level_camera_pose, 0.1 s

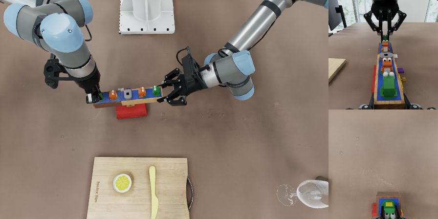R -200 675 339, 2 100 0, -11 0 99, 18. L 10 706 365, -85 51 -10, -11 1 99, 49. Camera 803, 4 92 39, 100 -4 0
R450669335502600500489500599018 L503676341415551490489501599049

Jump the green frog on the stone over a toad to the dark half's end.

R450669335502600500489500599057 L503676341415551490489501599009
